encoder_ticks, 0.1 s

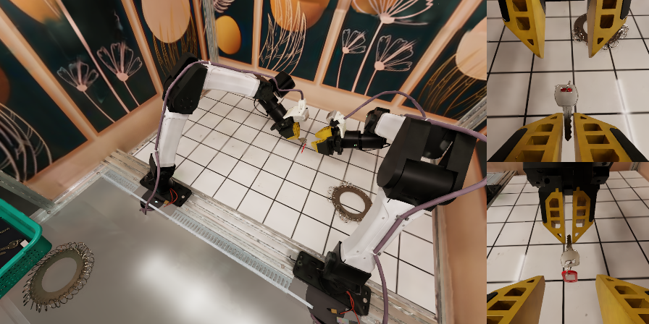R joints 8 111 81 -48 -63 -76, 369 -115 138, -1 89 -45, 100 0 -2, 45. L joints -30 118 93 -33 41 47, 369 -42 123, -1 -76 -65, -100 1 0, 6. Camera -185 -131 637, 54 30 -79, 49 -87 0
2134,3313,2965,1506,1331,1184,45,1706,3396,3103,1669,2519,2585,6

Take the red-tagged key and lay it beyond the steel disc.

2159,3294,2910,1622,1342,1212,44,1706,3396,3103,1669,2519,2585,0
